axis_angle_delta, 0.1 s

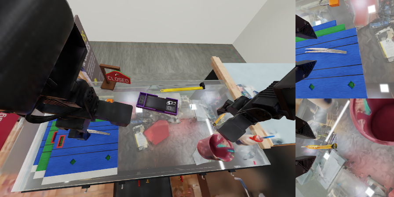R 303 -364 230, 19 -29 -94, 83 55 0, 35. L 280 203 262, 4 21 -98, -99 15 0, 45. Camera 164 26 656, 50 -10 -86, -8 -99 7

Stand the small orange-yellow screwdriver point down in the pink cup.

right position: 0.0 0.1 -1.5; rotation: -0.31 -0.95 0.01 0.2; gripper: 3.2
left position: 0.0 0.0 0.0; gripper: 4.5
